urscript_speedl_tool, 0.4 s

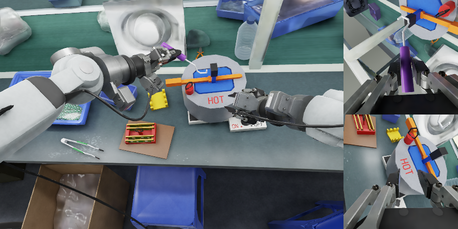R 92 632 349, -49 68 54, 33 -43 84, 34. L -53 521 449, 60 50 62, -66 75 3, 18. Camera 850, -11 89 45, 99 12 0

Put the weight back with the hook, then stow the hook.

speedl(in_tool([-0.037, -0.007, 0.009, 0.04, -0.05, -0.71]), a=5) # right
rq_move(168) # right
speedl(in_tool([-0.010, 0.035, -0.018, -0.04, -0.17, -0.71]), a=5) # left
rq_move(255) # left
